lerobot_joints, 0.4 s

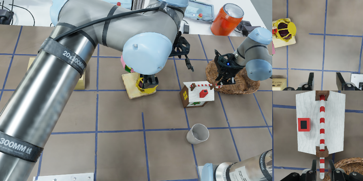R joints 75 -89 111 -113 -89 -109, 492 -370 198, 0 0 -100, 100 7 0, 23. L joints -115 -83 -84 -103 89 61, 338 73 434, -1 0 -100, -100 -7 1, 40. Camera 1 199 954, 49 -16 -86, -8 -99 14
{"right_j1.pos": 74.7, "right_j2.pos": -89.1, "right_j3.pos": 110.7, "right_j4.pos": -112.8, "right_j5.pos": -89.4, "right_j6.pos": -109.3, "right_grip.pos": 26, "left_j1.pos": -114.7, "left_j2.pos": -83.5, "left_j3.pos": -83.6, "left_j4.pos": -102.8, "left_j5.pos": 89.5, "left_j6.pos": 61.2, "left_grip.pos": 45}

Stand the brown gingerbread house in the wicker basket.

{"right_j1.pos": 77.8, "right_j2.pos": -89.4, "right_j3.pos": 109.8, "right_j4.pos": -111.8, "right_j5.pos": -89.5, "right_j6.pos": -106.1, "right_grip.pos": 27, "left_j1.pos": -114.7, "left_j2.pos": -83.5, "left_j3.pos": -83.6, "left_j4.pos": -102.8, "left_j5.pos": 89.5, "left_j6.pos": 61.2, "left_grip.pos": 45}
